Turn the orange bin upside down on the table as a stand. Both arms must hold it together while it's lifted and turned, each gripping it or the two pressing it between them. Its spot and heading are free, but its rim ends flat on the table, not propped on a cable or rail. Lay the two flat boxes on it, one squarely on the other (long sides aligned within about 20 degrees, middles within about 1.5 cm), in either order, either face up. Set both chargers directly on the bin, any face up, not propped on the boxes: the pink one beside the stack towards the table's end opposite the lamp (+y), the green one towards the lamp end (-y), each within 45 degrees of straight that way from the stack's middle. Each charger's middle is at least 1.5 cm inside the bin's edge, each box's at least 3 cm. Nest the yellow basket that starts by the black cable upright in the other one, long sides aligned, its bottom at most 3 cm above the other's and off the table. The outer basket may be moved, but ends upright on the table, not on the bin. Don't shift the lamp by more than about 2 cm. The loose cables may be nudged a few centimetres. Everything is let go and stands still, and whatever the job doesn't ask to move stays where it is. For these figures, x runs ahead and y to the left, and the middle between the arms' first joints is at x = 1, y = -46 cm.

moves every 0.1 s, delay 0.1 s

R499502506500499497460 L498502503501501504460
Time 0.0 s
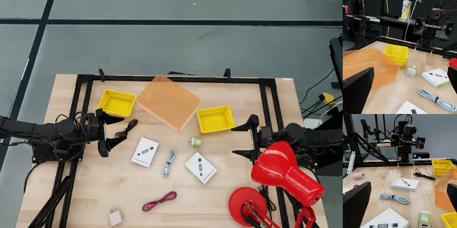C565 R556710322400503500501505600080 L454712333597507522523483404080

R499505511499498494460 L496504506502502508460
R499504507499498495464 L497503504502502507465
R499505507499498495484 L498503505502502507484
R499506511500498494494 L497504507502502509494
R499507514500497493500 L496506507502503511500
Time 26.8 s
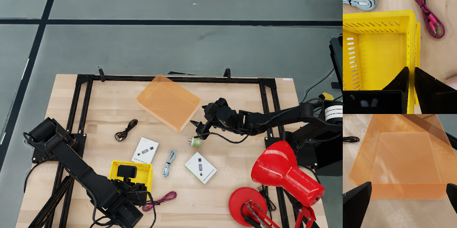C565 R528732359431553549559501581079 L463726276517596520490522403006

L500511500
L500510499
L500509500
L500508500
L500508500
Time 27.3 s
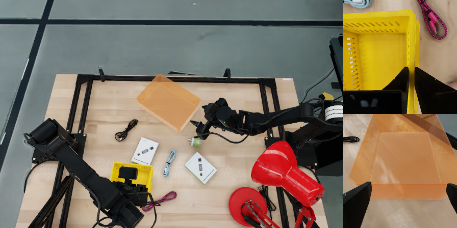C565 R528732359431553549559501581079 L463731276517596520490522403006

L500507500
L500506500
L500505500
L500505500
L501505500
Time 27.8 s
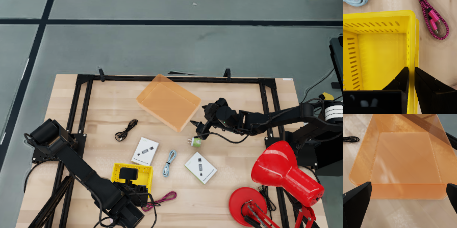C565 R528732359431553549559501581079 L463734276518596520491522403006

L501505500
L500505499
L499506499
L500505500
L500505500
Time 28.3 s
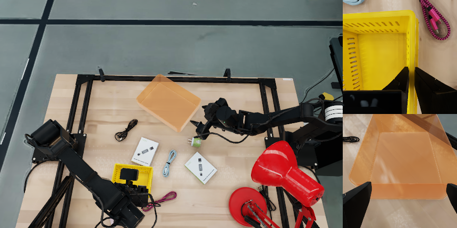C565 R528732359431553549559501581079 L463736276517596520491522403006

L500505500
L500506500
L500503499
hold
hold
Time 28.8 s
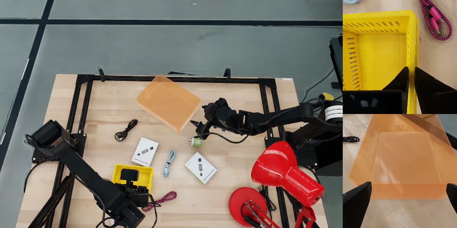C565 R528732359431553549559501581079 L463738276518596520491522403006

hold
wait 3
L500499500500500500515
L500500501500500500515
L500500500500500500512
hold
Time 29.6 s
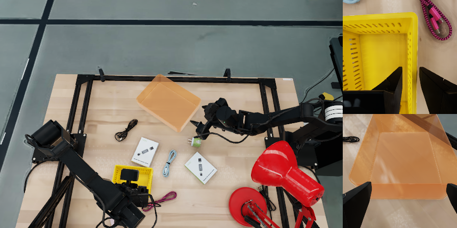C565 R528732359431553549559501581079 L463738276517596520491522403019

hold
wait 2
L499494500
L499488499
L499485498
L498486499
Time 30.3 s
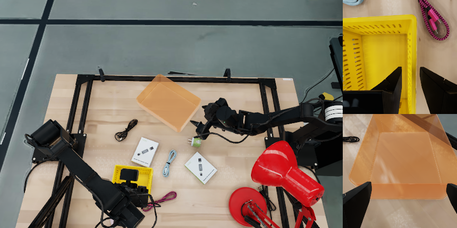C565 R528732359431553549559501581079 L463735276517596520490522403019

L499487499500500500480
L499485499500500500480
L499485500500500500491
L499485500
L500485500
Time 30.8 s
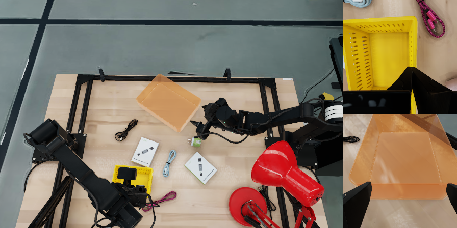C565 R528732359431553549559501581079 L462727276517596520490522403000

L500484499
L500489499
L499496500
hold
hold
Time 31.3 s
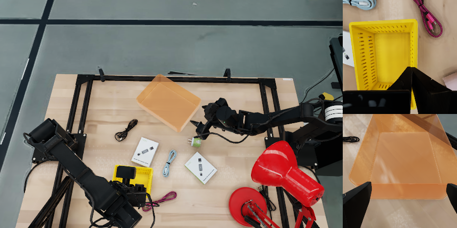C565 R528732359431553549559501581079 L462723276517596520490522403000

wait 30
L501500501
L503501503500501501500
L505502506499501503500
L508503511499502504500
L510504514499502505500
L512505517498503506500
L513505519497504506500
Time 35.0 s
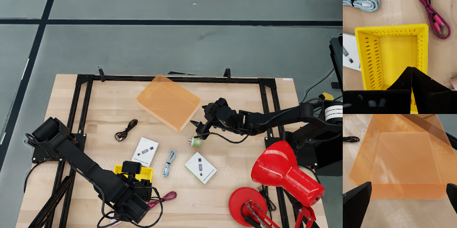C565 R528732359431553549559501581079 L466724280512598518487520403000

L514506523496504507500
L517506527495504507500
L517506530494505507500
L517506533493506507500
L517506536492506506500
